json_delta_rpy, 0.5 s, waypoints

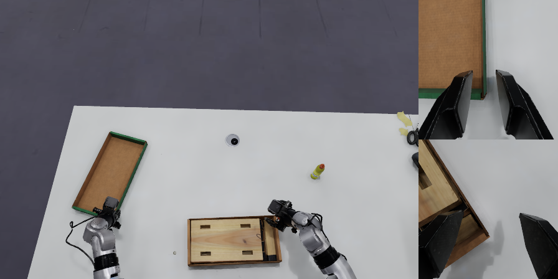R 302 -152 81, 42 43 -80, 83 -55 13, 57. L 307 380 68, 56 -2 -83, -28 -94 -17, 24. Camera 42 37 1137, 45 2 -89, 1 -100 -2

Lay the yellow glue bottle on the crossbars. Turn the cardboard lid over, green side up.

{"right": {"position": {"x": 72.9, "y": -110.7, "z": 11.5}, "rotation": {"roll": 12.0, "pitch": -10.2, "yaw": -41.5}, "grip": 0.66}, "left": {"position": {"x": -0.4, "y": 3.0, "z": -0.1}, "rotation": {"roll": 0.5, "pitch": 0.2, "yaw": 0.0}}}
